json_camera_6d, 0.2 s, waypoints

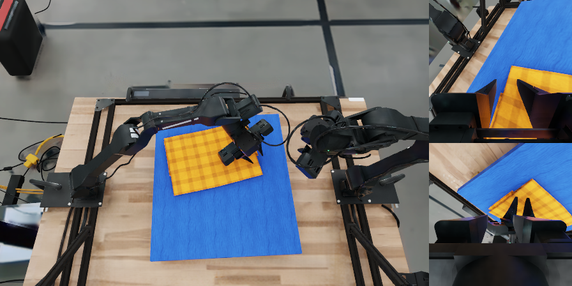R 253 6 816, -37 5 93, -58 77 -27, 36. L 134 45 953, 55 67 49, -79 61 5, 36. Camera 1019, -1 -44 -90
{"right": {"position": [0.253, 0.006, 0.816], "rotation": [0.728, 0.637, 0.254, -0.579, 0.769, -0.270], "gripper": 0.036}, "left": {"position": [0.134, 0.045, 0.953], "rotation": [0.266, 0.419, -0.868, -0.792, 0.609, 0.051], "gripper": 0.036}}

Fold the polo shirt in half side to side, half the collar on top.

{"right": {"position": [0.253, 0.006, 0.816], "rotation": [0.726, 0.639, 0.254, -0.584, 0.768, -0.261], "gripper": 0.036}, "left": {"position": [0.139, 0.051, 0.958], "rotation": [0.267, 0.418, -0.868, -0.792, 0.608, 0.049], "gripper": 0.036}}
